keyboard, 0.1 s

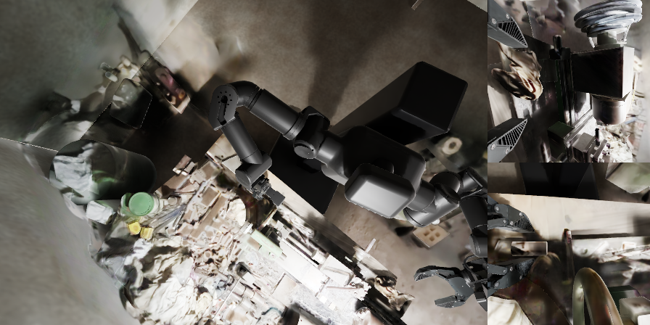R 102 1137 7, 23 96 -18, -64 1 -77, 45. L 678 944 -367, -63 60 -50, -63 -1 78, 108. Camera 1176, 1 99 14, 100 -1 0

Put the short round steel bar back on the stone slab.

R> f6 x1
